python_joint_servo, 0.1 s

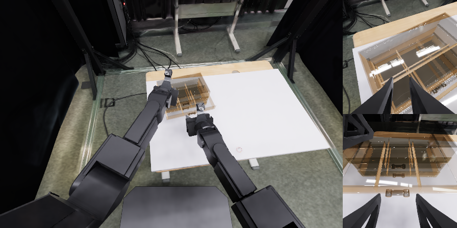R joints 0 3 23 -81 -5 -8 20, 544 -71 109, 84 22 -50, 25 -97 -1, 52. L joints 21 2 -26 66 8 9 -36, 654 32 139, 73 -20 -65, -26 -97 0, 25. Torso joints 80. Base. Camera 218 24 689, 50 0 -86, 0 -100 0
right.servo_j([0.002, 0.058, 0.401, -1.412, -0.090, -0.135, 0.342])
right.gripper.move(0.052)
left.servo_j([0.358, 0.030, -0.458, 1.154, 0.146, 0.165, -0.631])
left.gripper.move(0.025)
torso.move(0.080)
base.move(0.000, 0.000, 0.000)

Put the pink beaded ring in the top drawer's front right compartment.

right.servo_j([0.002, 0.058, 0.401, -1.412, -0.090, -0.135, 0.343])
right.gripper.move(0.053)
left.servo_j([0.358, 0.030, -0.460, 1.144, 0.145, 0.164, -0.634])
